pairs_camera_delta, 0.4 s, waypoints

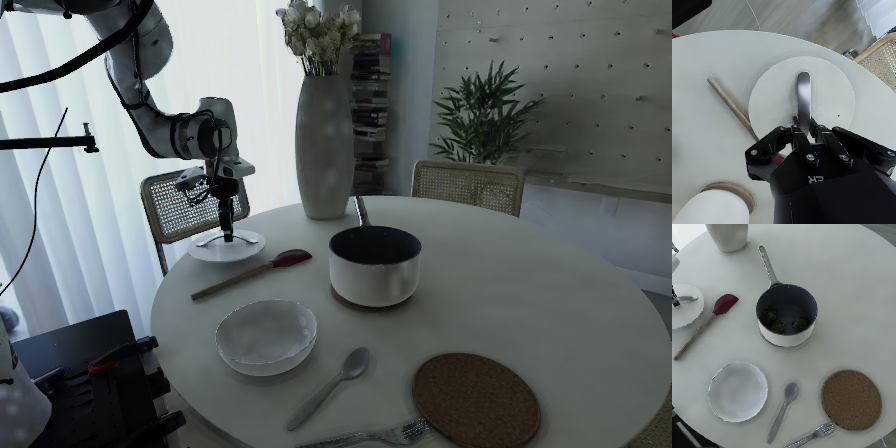R -284 31 1027, -1 93 36, -18 -36 92, 22. Camera 487, -1 -92 -39

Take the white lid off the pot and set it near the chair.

position x=+4 y=+28 z=+22 rotation rx=+1.3 ry=+0.7 rz=-1.3 grip=-22
